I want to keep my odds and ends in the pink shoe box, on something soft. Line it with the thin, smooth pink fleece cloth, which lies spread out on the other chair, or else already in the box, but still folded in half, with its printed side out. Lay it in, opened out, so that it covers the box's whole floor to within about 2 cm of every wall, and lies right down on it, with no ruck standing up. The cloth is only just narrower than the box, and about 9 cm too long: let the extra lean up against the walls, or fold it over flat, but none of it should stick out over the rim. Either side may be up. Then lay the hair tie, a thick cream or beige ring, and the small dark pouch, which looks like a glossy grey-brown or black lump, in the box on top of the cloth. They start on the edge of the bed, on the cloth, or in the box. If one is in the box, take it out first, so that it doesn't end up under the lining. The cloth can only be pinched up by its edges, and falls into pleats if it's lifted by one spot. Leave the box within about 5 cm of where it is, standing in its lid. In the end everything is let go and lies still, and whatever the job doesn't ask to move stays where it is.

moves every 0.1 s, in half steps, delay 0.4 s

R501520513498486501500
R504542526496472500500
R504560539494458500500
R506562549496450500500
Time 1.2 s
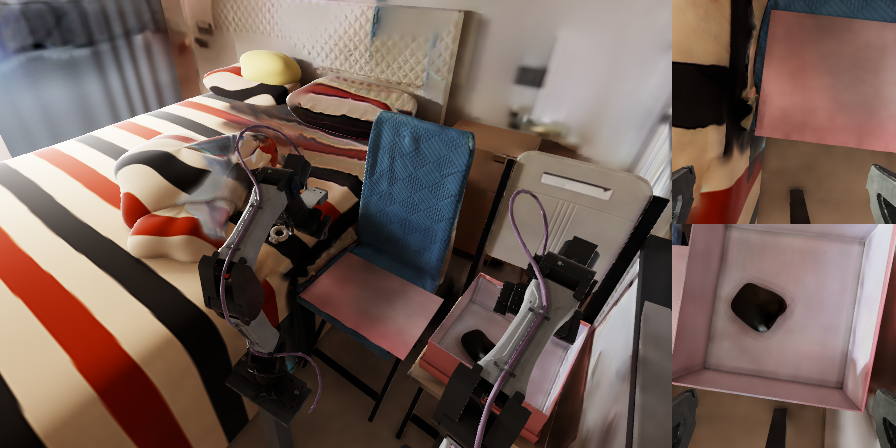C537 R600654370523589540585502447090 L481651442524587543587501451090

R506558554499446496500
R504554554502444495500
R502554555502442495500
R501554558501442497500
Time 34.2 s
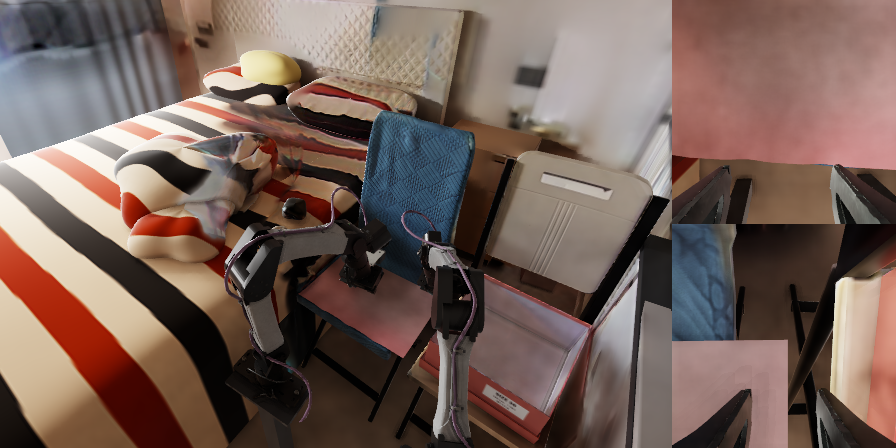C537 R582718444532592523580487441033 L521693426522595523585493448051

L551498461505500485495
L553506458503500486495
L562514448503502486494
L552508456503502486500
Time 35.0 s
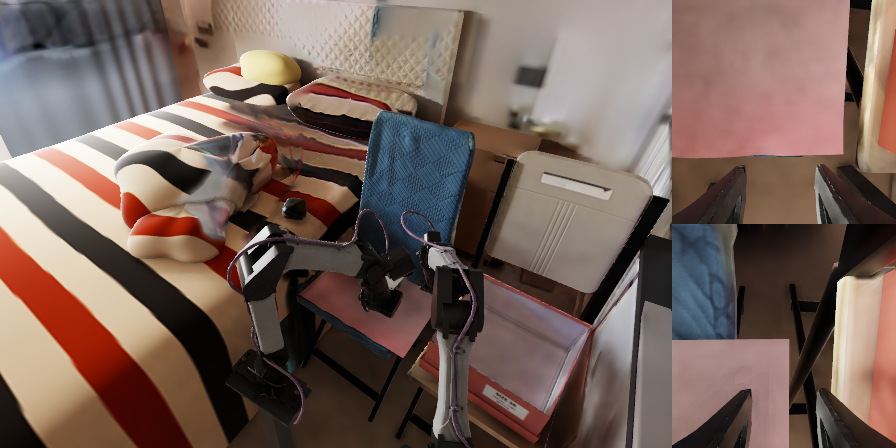C537 R582718444533592523580486441033 L534700410527594519581489442035

L542514482505496485500
L538508492506496483500
L535512491507496484500
L532512488506498487500
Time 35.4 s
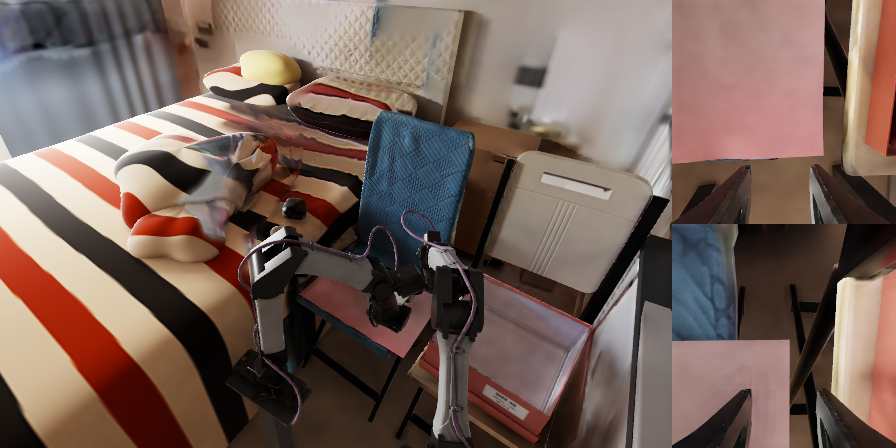C537 R582718444533592523580486441033 L539707403527595518579489440030

L532506490506498487500
L529498493506498487500
L528496494506498487500
L525496493504498488500
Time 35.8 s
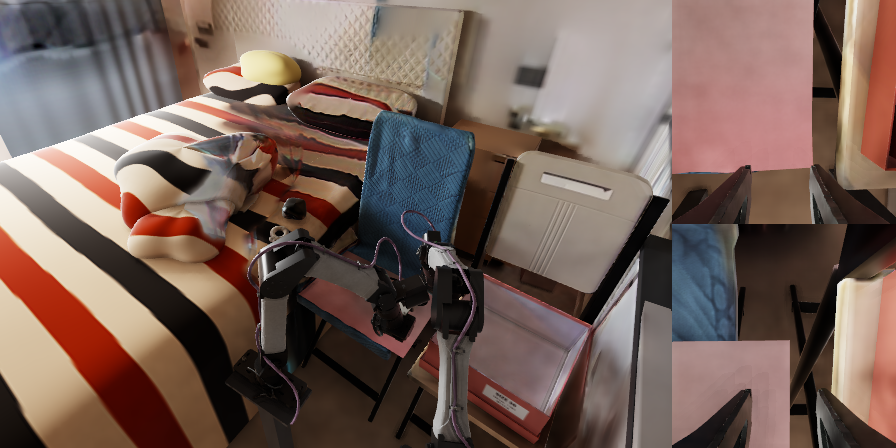C537 R582718444533592523580486441033 L542712402528594518580488441030

L522496491505498490500
L522496491505498490500
L521492492505498490500
L517486494505498490500
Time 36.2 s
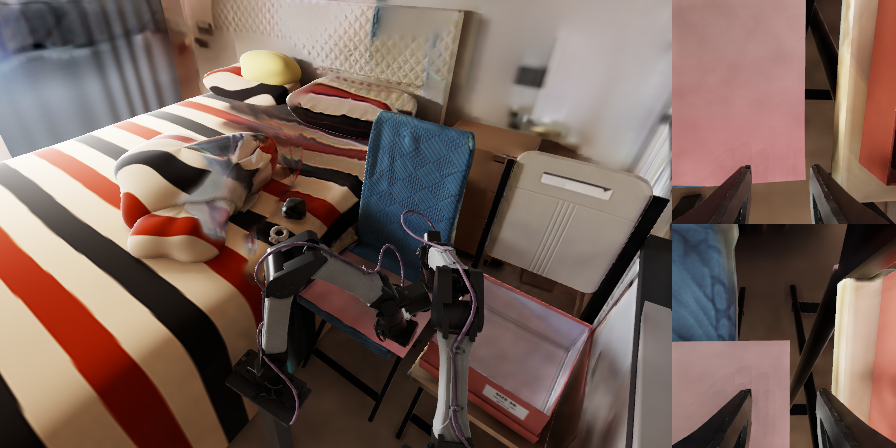C537 R582718444533592523580486441033 L544716401529594519580487441030

L516484496505498490500
L514482497505500490500
L513482495505500492500
L513482495505500492500
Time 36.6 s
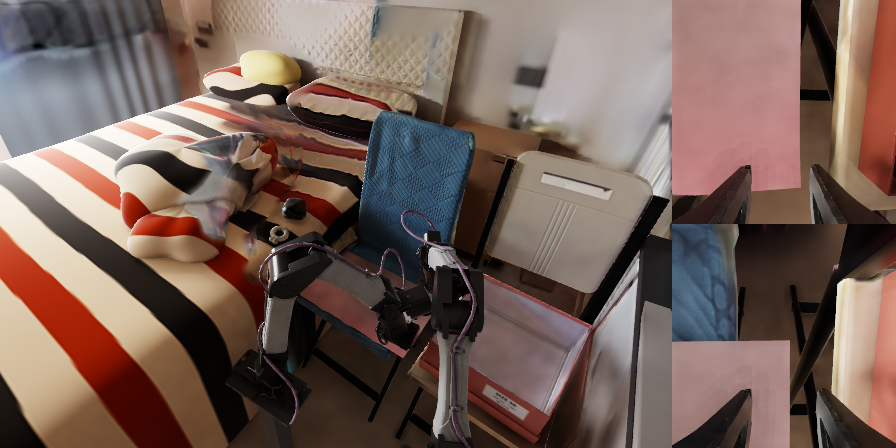C537 R582718444533592523580486441033 L546718400529594519580487441030

L514480497503500492500
L511482500503498492500
L507484502502498493500
L504484500
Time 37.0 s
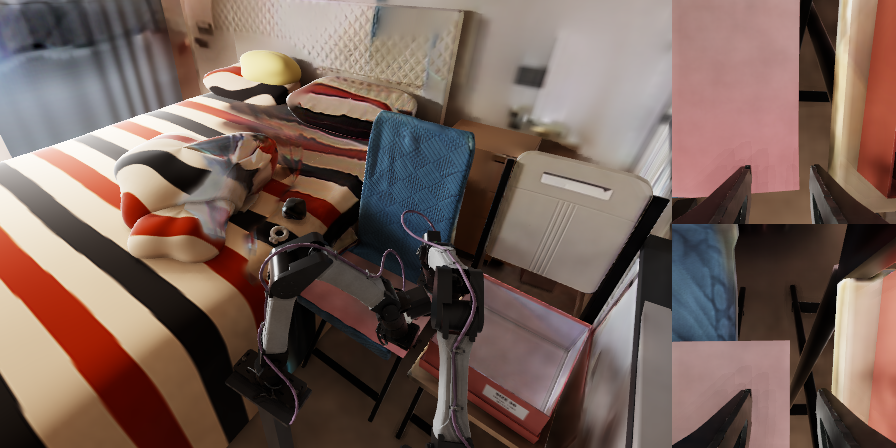C537 R582718444533592523580486441033 L546718400530594519580487441030

L502488499
L502494499
hold
hold
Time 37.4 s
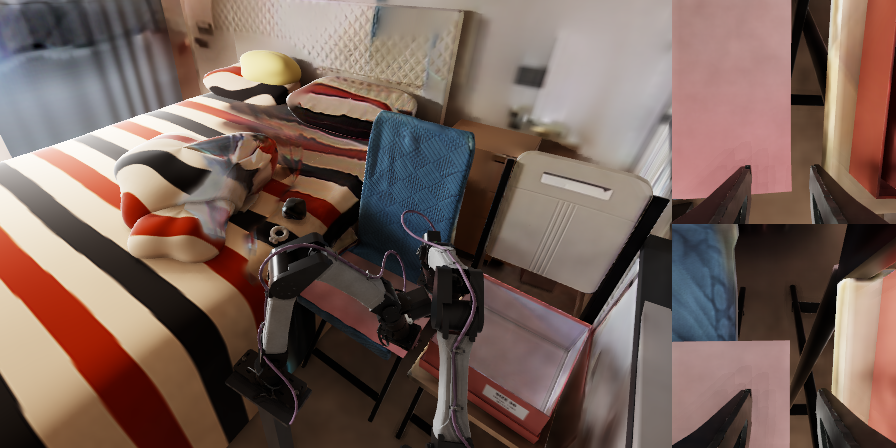C537 R582718444533592523580486441033 L547718400532593521580486442030

hold
R501514497503500503495 L499518498502502506500
R500526496505500507495 L500530496503502507500
R502536493505500509500 L500540496504502509500
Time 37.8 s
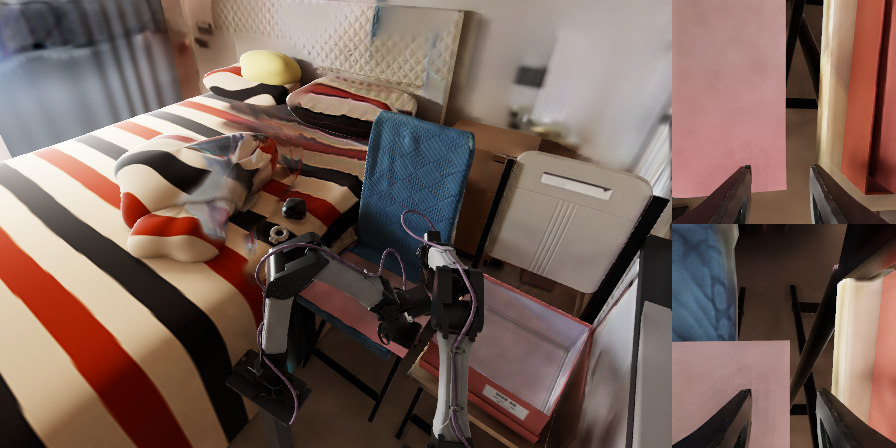C537 R582718444533592523580486441033 L548716400533592521580484442030

R500526496505500509500 L499540498502500510500
R501516502507500508500 L498540501502498510500
R503510503509500507500 L498534501501498508500
R504516499507500508500 L500534500501500508500
R505516496505500509500 L500534500501500508500
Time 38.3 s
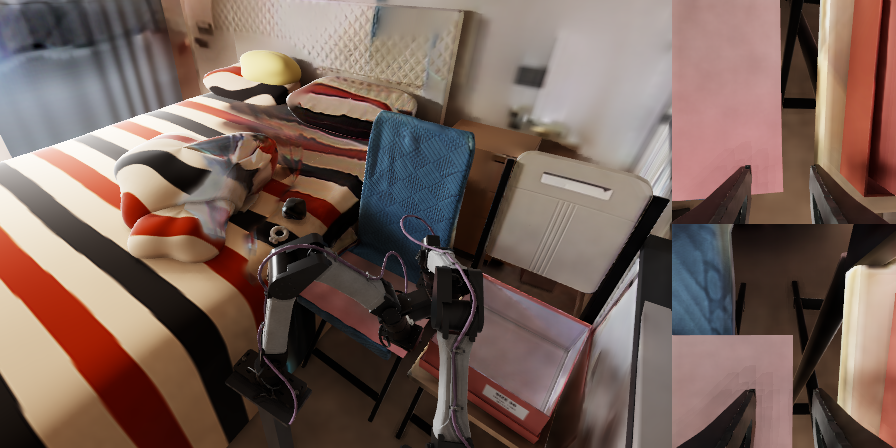C537 R581722443531592523580487441028 L548718399533592522579486441030

R504512499507500508500 L500534500501500508500
R504510500507500508500 L502534499501500508500
R503510497505500507500 L503528501503500507500
R504502499505500507500 L503522501502500506500
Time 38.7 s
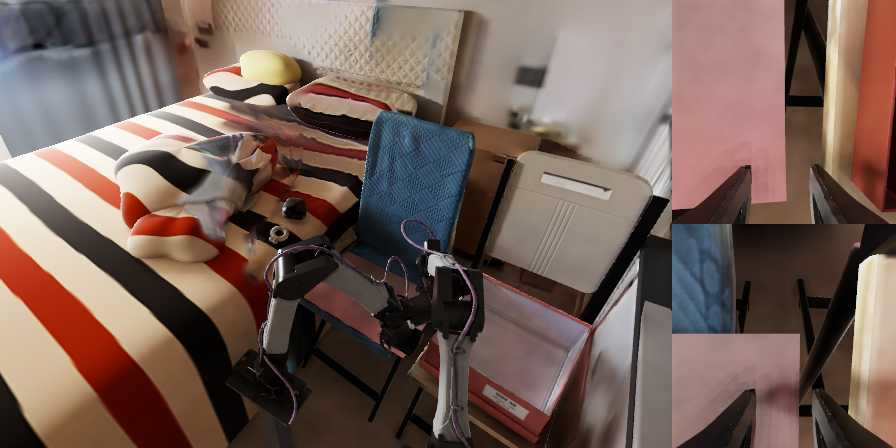C537 R581725443529593524580490441028 L548721398530593522580488441030

R504500499504500505500 L503514503
R503500497 L503510503
R502502495 L503512503
R502502495 L503512503
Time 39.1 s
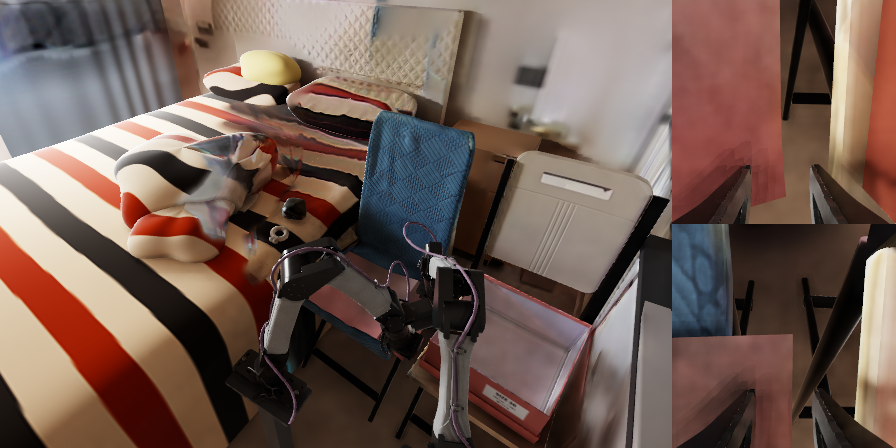C537 R581727443527593526580493441028 L548724398528593523580491440030

R502498495 L503510503
R501492502 L505504502
R500488504 L505496502
R500486504 L503496501
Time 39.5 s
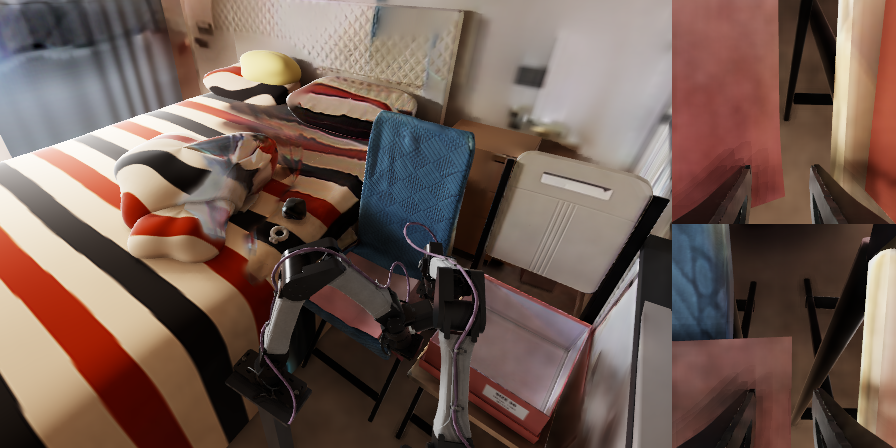C537 R581727443526593526580494441028 L548725398527593523580491440030

R500486504
R499488503
R501490502
R500494500
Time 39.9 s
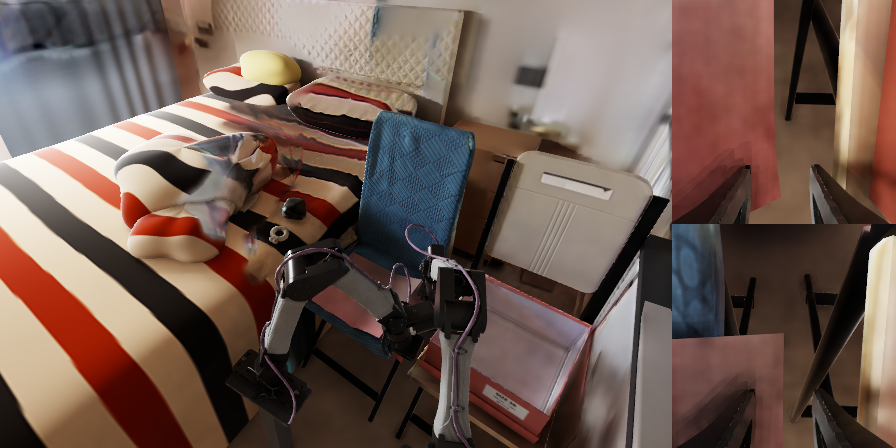C537 R582729442525593526580495441028 L548726398526594523580492440030

hold
hold
hold
hold
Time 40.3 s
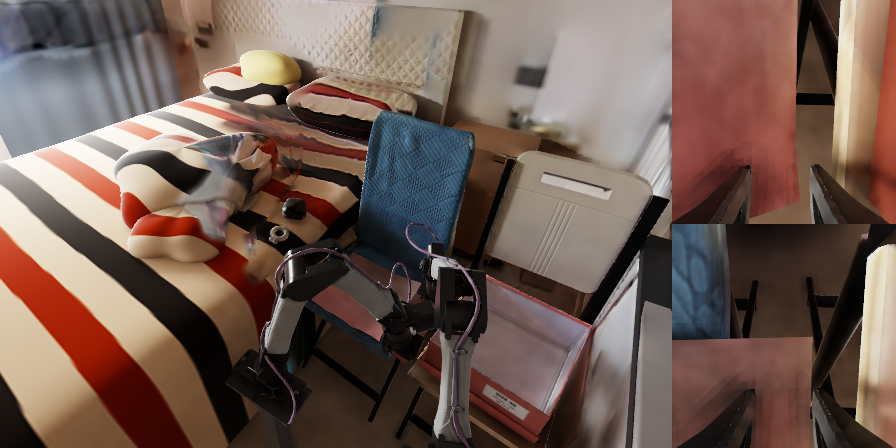C537 R582727443525593527580496441028 L548726398526594523580492440030

hold
R500500500500500500483 L498500501500500500481
R500500500500500500483 L498500501500500500481
R500500500500500500491 L500500500500500500490
hold
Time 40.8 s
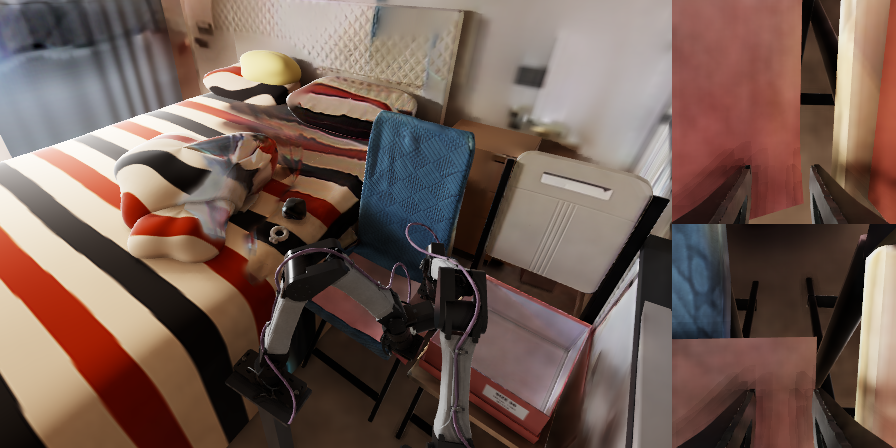C537 R582727443525593527580496441028 L548726398526594523580492440030

hold
hold
R500500500500500500488 L498500501500500500488
R500500500500500500488 L500500500500500500488
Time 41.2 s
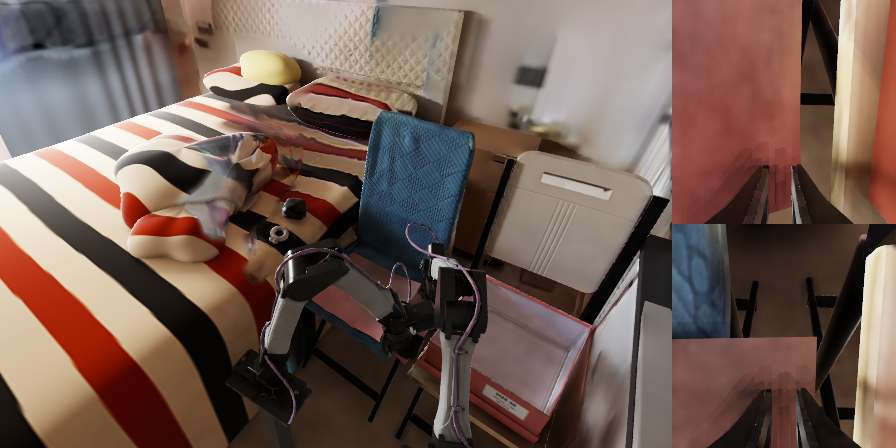C537 R582727443525593527580496441012 L548726398526594523580492440011

hold
hold
hold
hold
hold
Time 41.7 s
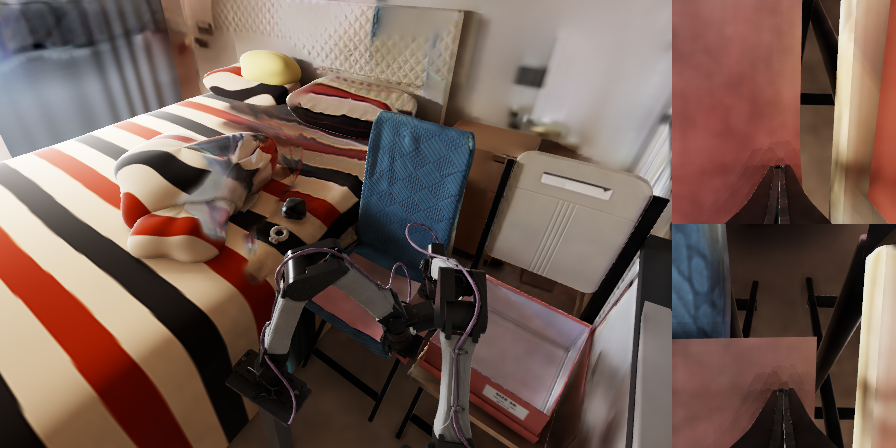C537 R582727443525593527580496441000 L548726398526594523580492440000

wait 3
R487478511501500504500 L485476512503498507500
R474458521501500508500 L470454522506498517500
R456456536501500508500 L455452534506498515500
R446466544502500506500 L449456541505500509500
R440496534496500506500 L442472544505500507500
R454530509489500504500 L452490527503504507500
R471558496484502504500 L462508517500506506500
